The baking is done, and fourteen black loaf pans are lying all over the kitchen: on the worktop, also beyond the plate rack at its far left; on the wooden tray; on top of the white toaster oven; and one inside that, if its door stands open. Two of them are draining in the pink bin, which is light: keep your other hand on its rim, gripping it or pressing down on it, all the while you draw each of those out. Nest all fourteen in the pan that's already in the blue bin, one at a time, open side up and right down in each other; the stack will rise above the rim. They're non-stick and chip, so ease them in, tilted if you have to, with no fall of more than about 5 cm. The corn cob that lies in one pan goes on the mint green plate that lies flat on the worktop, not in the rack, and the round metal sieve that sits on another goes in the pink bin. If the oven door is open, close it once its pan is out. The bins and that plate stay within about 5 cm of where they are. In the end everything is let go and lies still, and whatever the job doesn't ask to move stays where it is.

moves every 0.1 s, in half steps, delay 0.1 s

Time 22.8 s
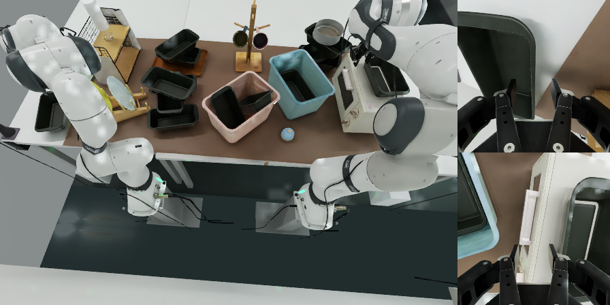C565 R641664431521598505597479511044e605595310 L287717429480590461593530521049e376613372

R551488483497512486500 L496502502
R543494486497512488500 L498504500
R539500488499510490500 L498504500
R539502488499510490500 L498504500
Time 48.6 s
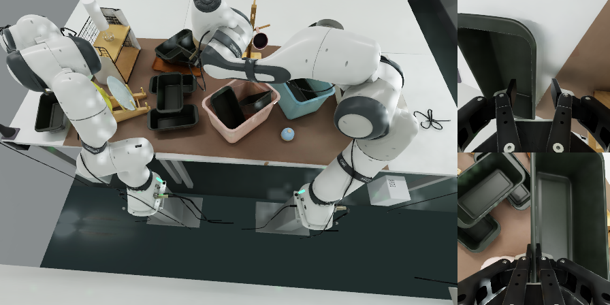C565 R476661427486592537562479576008e582600332 L287718429480590461593530521049e375614373

R630498477494510503492
R630498477494510505492
R628500475492510505492
R628500475492508505492
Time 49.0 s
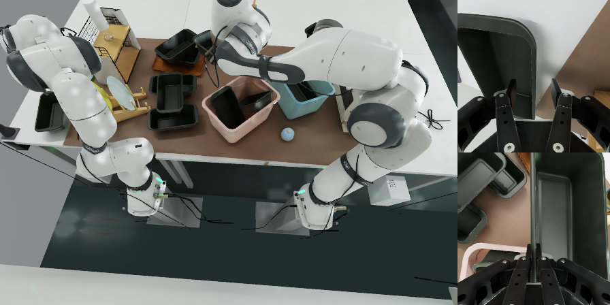C565 R491660429488592537568481571008e589597325 L287718429480590461593530521049e375614373

R626500475494508505492
R624500476494510505492
R622502474494510505492
R620504472495510507492
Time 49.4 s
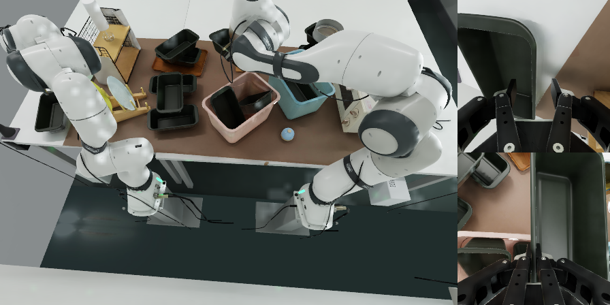C565 R507659431489593536573483566008e594595318 L287718429480590461593530521049e375614373

R620504472495510507492
R618508472495510507492
R618510472495508509492
R616514472495508509492
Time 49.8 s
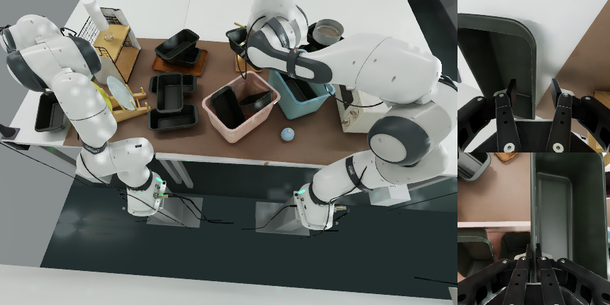C565 R522659432490593535578485561008e599595313 L287718429480590461593530521049e375614373

R614516473495508509492
R612518471495510509492
R610518471495510509492
R608518471495510511492
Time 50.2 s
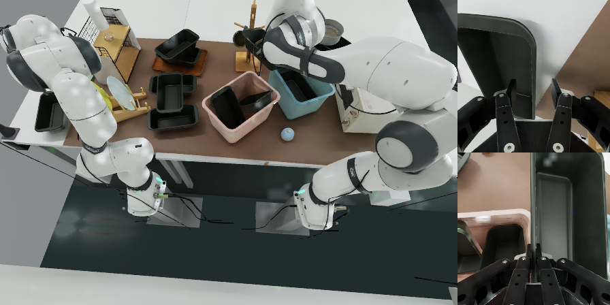C565 R537660434491594534583488555008e602595308 L287718429480590461593530521049e375614373

R606518471495508511492
R606518471497508510492
R604520470497508510492
R602520470497510510492
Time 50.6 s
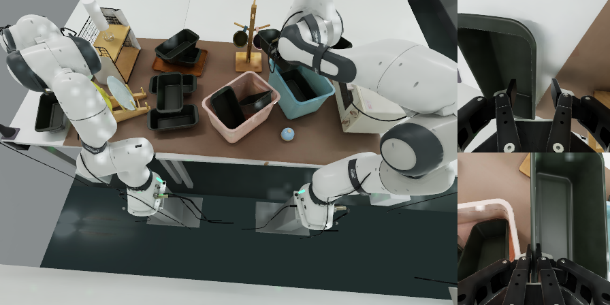C565 R555662436492594533587491548008e605595304 L287718429480590461593530521049e375614373

R600520470497510510492
R569514467497504510492
R561514466499504510492
R553514467499502510492
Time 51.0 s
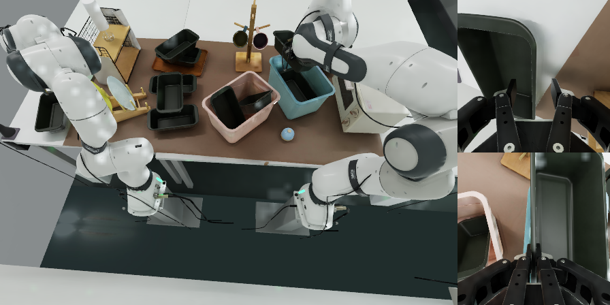C565 R568664438493594532590493542008e607595302 L287718429480590461593530521049e375614373

R553514467499502510492
R541512466499500510492
R535510464499500510492
R529508465499500510492
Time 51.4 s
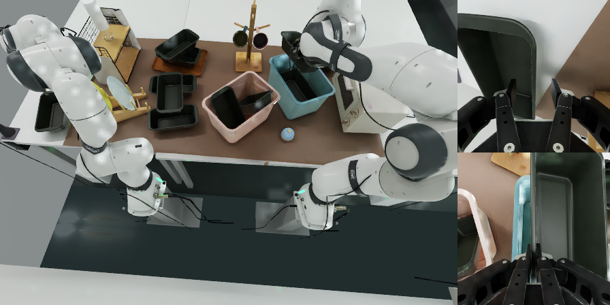C565 R574665438493594532592494540008e608595301 L287718429480590461593530521049e375614373

R527508465499500510492
R525508465501498510492
R523508464501498508492
R519508464501498508492
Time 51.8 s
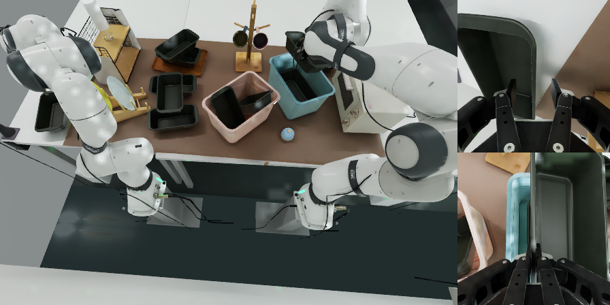C565 R578666439493594532593495537008e608595301 L287718429480590461593530521049e375614373

R518508462499498508492
R519506464501498508492
R514506462501496508492
R508506463501496508492
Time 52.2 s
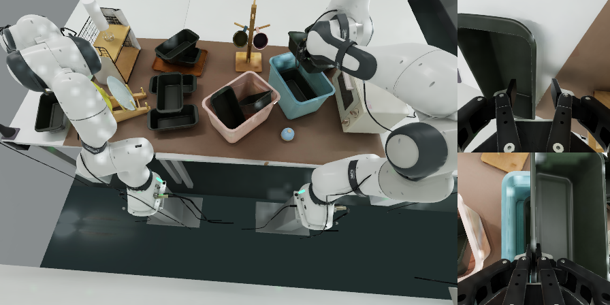C565 R581666439493594532593495536008e608595301 L287718429480590461593530521049e375614373

R502506462501494508492
R500504462501494508492
R500504462501494508492
R500504462501496508492
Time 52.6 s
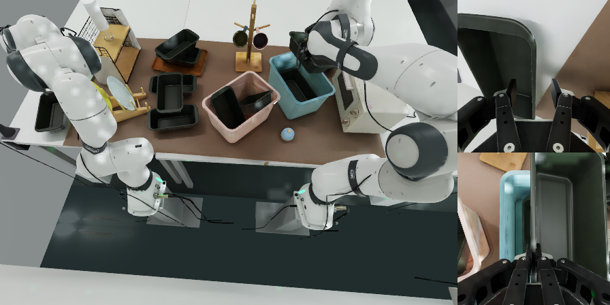C565 R582666439492594532593495536008e608596300 L287718429480590461593530521049e375614373

R501504466501496506492
R501502472
R498502480
R495502490
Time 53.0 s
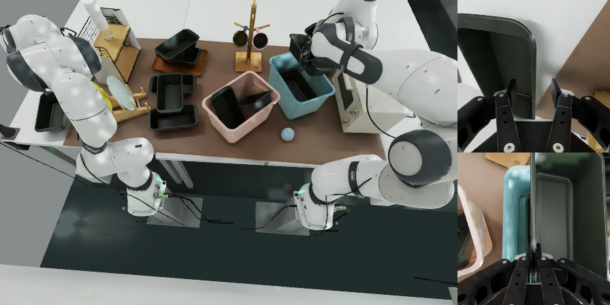C565 R582667434489594532593498538008e609596296 L287718429480590461593530521049e375614373

R496502500
R497502506
R499502508
R501502508
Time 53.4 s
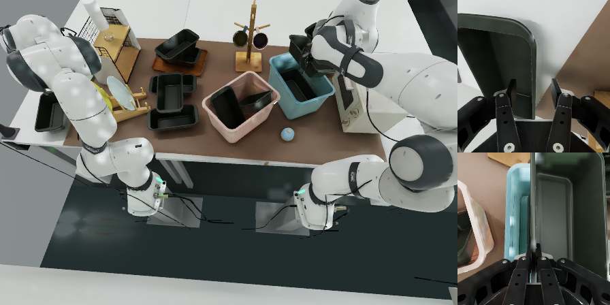C565 R582667433489594532592498538008e609597294 L287718429480590461593530521049e375614373

R499502508
R499502508
R499502508
R499500508
R499500508
R499498506
R499496506
R500496504
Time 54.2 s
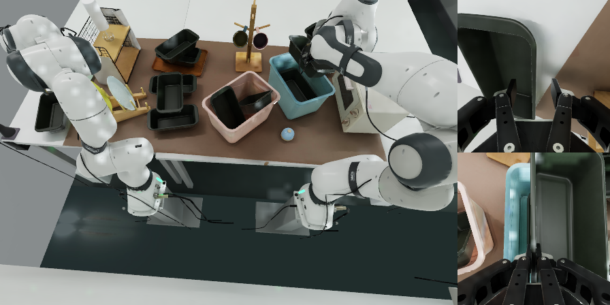C565 R582667434489594532592498538008e609596295 L287718429480590461593530521049e375614373

hold
hold
hold
hold
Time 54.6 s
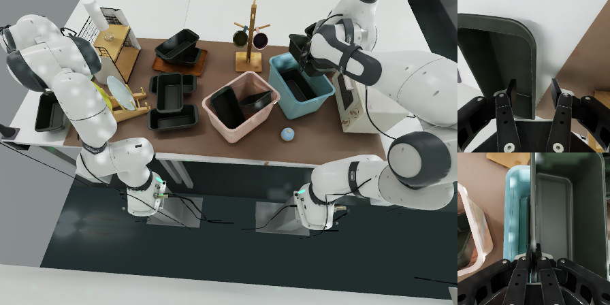C565 R582667435489594532592498538008e609596296 L287718429480590461593530521049e375614373

R500500496
R503528490
R507556485502502500492
R508584483
R508602483
R507608485
R503606488
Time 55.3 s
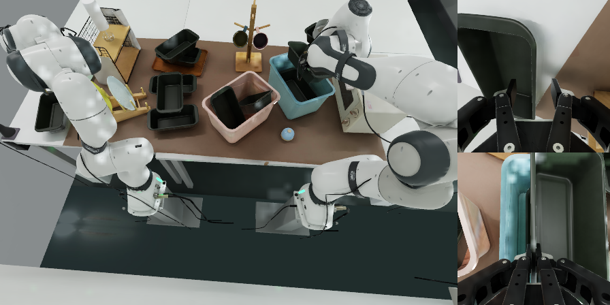C565 R582677434489594532593498537008e608596297 L287718429480590461593530521049e375614373

R501602492
R501600492
R501592494
R501586494
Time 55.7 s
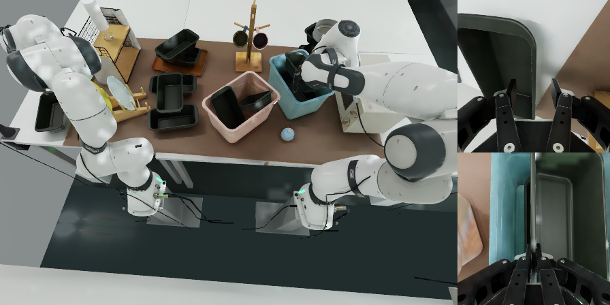C565 R583693433490594532593497537008e607595301 L287718429480590461593530521049e375614373

R501568494
R499552494
R499536494
R499526494
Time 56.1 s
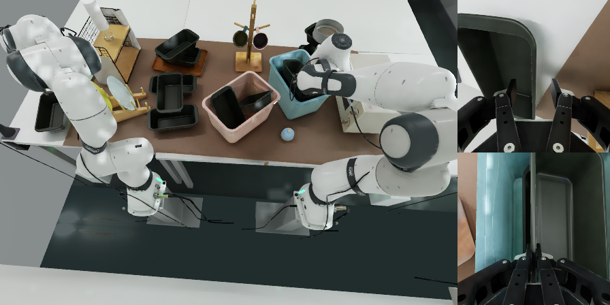C565 R583702433490594532593497537008e606595306 L287718429480590461593530521049e375614373

R499520492
R499518492
R499518492
R499518492
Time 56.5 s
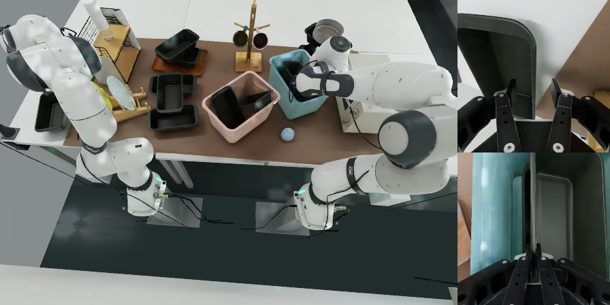C565 R583704433490594532593497537008e606595307 L287718429480590461593530521049e375614373

R499516492504500502522
R499514492504500502522
R499512492502500502522
R501514490502500500510
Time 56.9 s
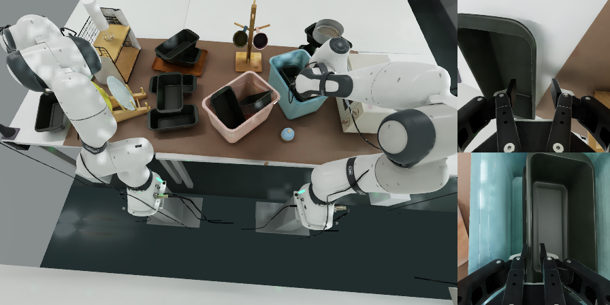C565 R583705434490594533593497536030e606595308 L287718429480590461593530521049e375614373

R501490486
R502466482
R500438480
R500416476
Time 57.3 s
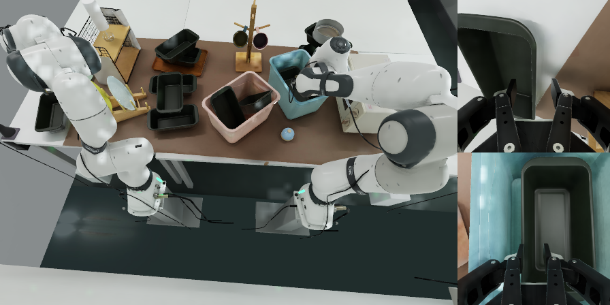C565 R583702434490594534593497536030e606595306 L287718429480590461593530521049e375614373

R491404473
R481404474498500500500
R461416474496502500500
R443430475494504503500
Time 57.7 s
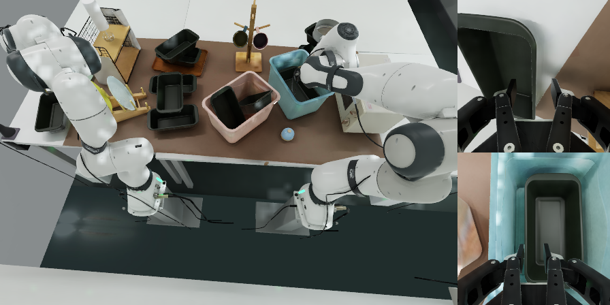C565 R582689434489593534593497537030e607596300 L287718429480590461593530521049e375614373

R424446479492506503500
R414456480492506505500
R406466481490506505500
R404472483490506505500
